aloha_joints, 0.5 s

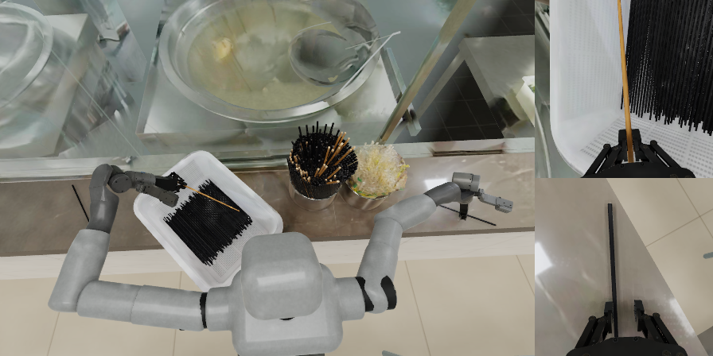R joints 59 33 72 -41 10 35 -69, 274 -802 22, -21 -45 -87, -87 49 -4, 25. L joints 48 104 -44 -86 -27 -40 -65, 445 325 178, 22 -57 -79, -67 50 -55, 7. Camera -27 30 1112, 45 -2 -89, -9 -100 -2
[0.830, 1.812, -0.773, -1.499, -0.472, -0.692, -1.128, 0.10, 1.028, 0.569, 1.250, -0.721, 0.180, 0.602, -1.203, 0.35]

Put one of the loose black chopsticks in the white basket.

[1.003, 1.907, -0.695, -1.555, -0.590, -0.723, -1.127, 0.00, 1.028, 0.569, 1.250, -0.721, 0.180, 0.602, -1.203, 0.36]
